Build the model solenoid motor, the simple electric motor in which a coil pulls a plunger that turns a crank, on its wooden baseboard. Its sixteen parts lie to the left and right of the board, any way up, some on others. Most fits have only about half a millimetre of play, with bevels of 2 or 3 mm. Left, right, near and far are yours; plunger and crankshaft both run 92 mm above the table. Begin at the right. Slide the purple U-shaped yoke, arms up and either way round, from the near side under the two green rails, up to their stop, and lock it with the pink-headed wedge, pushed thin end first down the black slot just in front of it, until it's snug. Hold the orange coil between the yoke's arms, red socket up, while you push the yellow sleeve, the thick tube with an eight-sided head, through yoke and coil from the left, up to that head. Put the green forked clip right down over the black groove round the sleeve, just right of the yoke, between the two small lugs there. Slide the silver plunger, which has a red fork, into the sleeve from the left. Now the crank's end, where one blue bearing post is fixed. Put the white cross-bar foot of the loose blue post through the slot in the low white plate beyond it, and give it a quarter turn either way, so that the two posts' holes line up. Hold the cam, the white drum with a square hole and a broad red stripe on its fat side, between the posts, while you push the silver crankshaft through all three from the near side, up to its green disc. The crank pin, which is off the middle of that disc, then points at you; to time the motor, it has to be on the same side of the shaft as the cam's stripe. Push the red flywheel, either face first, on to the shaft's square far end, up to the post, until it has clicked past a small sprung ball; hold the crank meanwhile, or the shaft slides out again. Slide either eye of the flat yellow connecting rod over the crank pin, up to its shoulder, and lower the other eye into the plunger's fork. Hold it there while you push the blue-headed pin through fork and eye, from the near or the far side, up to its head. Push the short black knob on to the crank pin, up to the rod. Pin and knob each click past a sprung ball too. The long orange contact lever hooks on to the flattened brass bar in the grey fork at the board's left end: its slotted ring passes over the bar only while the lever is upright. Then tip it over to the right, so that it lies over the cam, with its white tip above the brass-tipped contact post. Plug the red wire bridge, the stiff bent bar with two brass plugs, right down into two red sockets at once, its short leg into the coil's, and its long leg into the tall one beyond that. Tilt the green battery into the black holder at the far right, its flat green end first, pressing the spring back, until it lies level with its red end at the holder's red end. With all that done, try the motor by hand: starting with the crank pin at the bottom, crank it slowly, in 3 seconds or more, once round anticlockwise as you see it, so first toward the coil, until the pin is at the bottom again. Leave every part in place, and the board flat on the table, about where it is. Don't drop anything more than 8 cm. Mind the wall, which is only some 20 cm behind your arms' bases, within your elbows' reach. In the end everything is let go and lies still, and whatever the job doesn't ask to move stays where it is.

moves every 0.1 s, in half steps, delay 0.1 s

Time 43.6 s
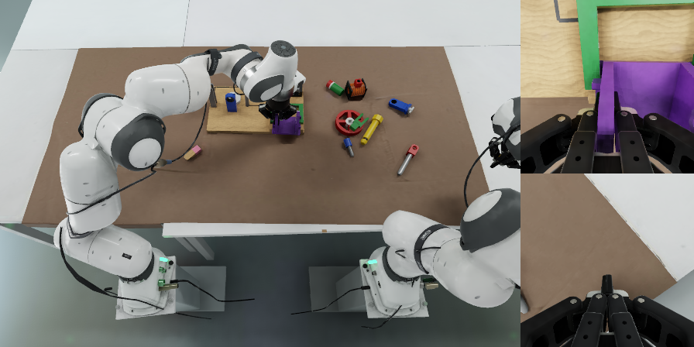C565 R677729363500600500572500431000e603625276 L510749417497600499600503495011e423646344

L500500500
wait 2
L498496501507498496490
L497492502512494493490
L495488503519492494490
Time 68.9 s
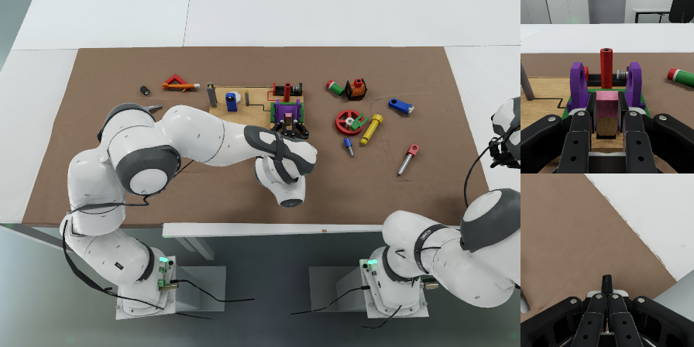C565 R677729363500600500572500431000e603625276 L520738417502518598600500498024e435643332

hold
hold
L503504501
L504508503501500497490
L504514503
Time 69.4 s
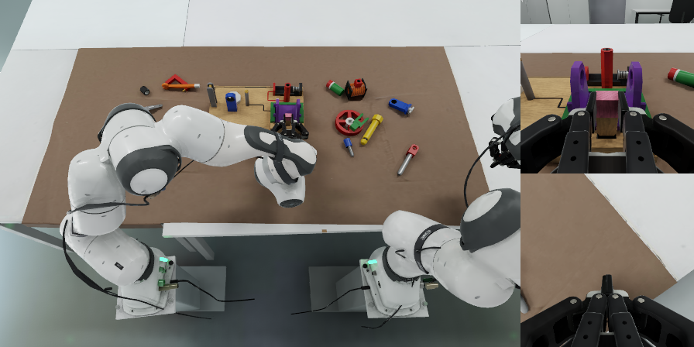C565 R677729363500600500572500431000e603625276 L520738417502518598600500498024e435644332

L505520504
L505518504
L505520504
L505518504
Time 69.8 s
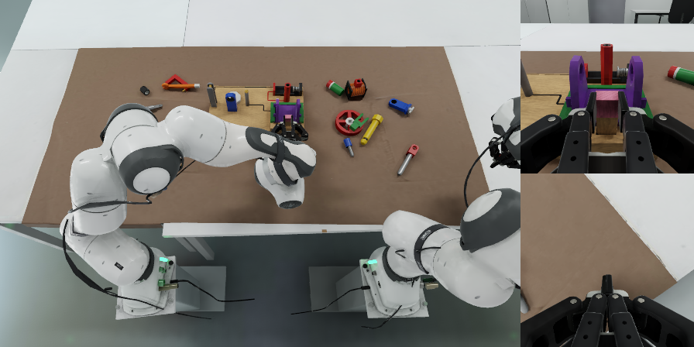C565 R677729363500600500572500431000e603625276 L520741417502517598600499498024e435645333

L506516506
L507518505
L507520505
L507520505
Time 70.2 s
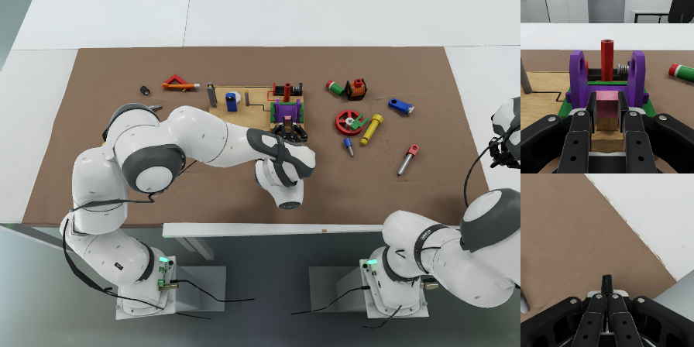C565 R677729363500600500572500431000e603625276 L519742417502517599600499498024e436646334

L507524505
L507526505
L507528505495498498490
L507530505
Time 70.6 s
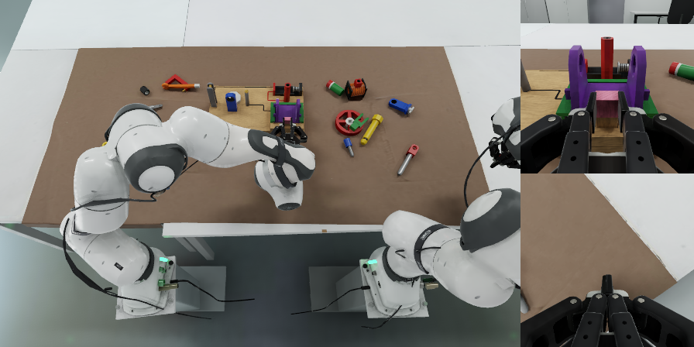C565 R677729363500600500572500431000e603625276 L519744417503516599600499498024e437646334

L506532503493498499490
L505534502491498500490
L505536502491498500490
L503542501489498501490
L503548501489498501490
L502552499488498502490
L502558499485498502490
L499562498485498502490
L499566498483498503490
L498572497483498503490
L497578495480498502490
L497580495479498503490e504528532
L497580495479498503490e504528532
L495580496479498503490
L497580495479498503490
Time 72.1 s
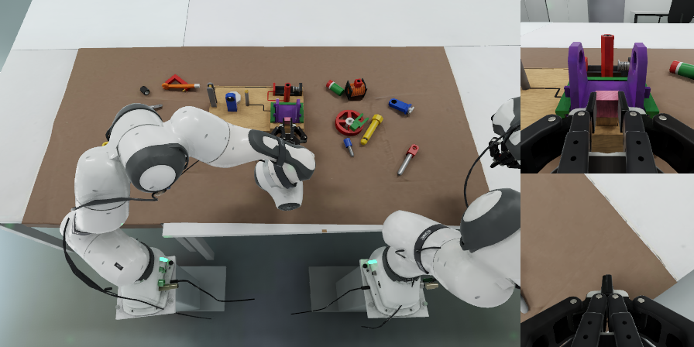C565 R677729363500600500572500431000e603625276 L519745417502516599600499498024e437647335

L497580495480498504490
L497580495481498504490
L497580495481498504490
L500500500500500500490
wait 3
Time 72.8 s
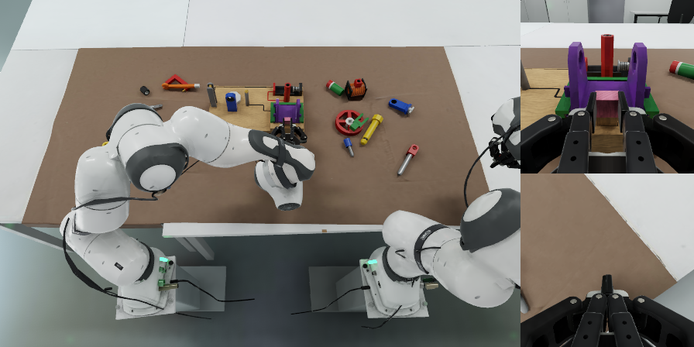C565 R677729363500600500572500431000e603625276 L519745417503516599600499498024e437647335

hold
L500500500500500500520
L500500500498500501520
L500500500498500501520
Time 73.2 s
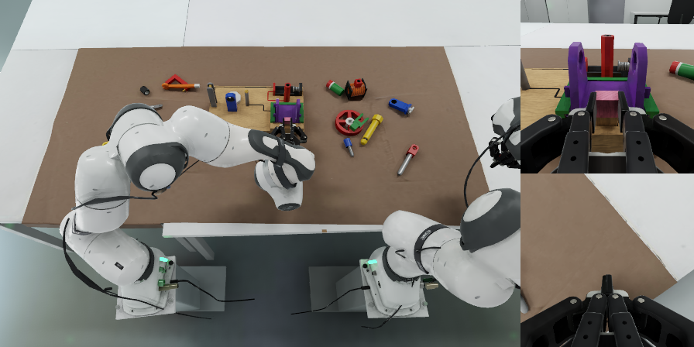C565 R677729363500600500572500431000e603625276 L519745417502516599600498498028e437647335

L500502500498500501511
hold
L497502502
hold
